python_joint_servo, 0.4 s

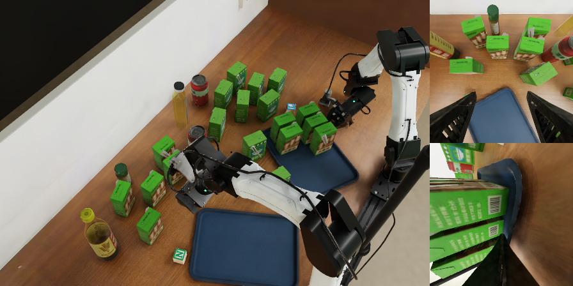R joints -45 125 57 -58 -56 -43, 251 -304 20, 34 81 -48, -17 -44 -88, 0. L joints -9 98 76 -38 -6 -9, 423 201 168, 51 2 -86, 4 -100 -1, 86. Camera 78 580 1101, 33 -47 -82, -82 -58 0
right.servo_j([-0.793, 2.185, 0.989, -1.004, -0.974, -0.751])
right.gripper.move(0.000)
left.servo_j([-0.164, 1.703, 1.322, -0.665, -0.106, -0.155])
left.gripper.move(0.086)

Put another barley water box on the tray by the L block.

right.servo_j([-0.797, 2.182, 0.975, -0.980, -0.900, -0.742])
left.servo_j([0.098, 1.914, 1.571, -0.662, 0.006, 0.024])
left.gripper.move(0.087)
